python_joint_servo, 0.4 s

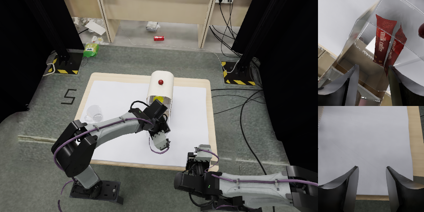R joints 84 73 29 -29 67 71, 163 -125 90, 93 2 -37, 3 -100 1, 40. L joints -42 97 63 -29 4 109, 317 48 91, 28 -36 -89, -39 80 -45, 42. Camera -88 25 880, 54 3 -84, 7 -100 1
right.servo_j([1.467, 1.271, 0.511, -0.510, 1.167, 1.231])
right.gripper.move(0.040)
left.servo_j([-0.735, 1.686, 1.100, -0.511, 0.078, 1.911])
left.gripper.move(0.042)

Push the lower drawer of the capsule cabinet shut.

left.servo_j([-0.723, 1.497, 1.136, -0.725, 0.111, 1.879])
left.gripper.move(0.043)
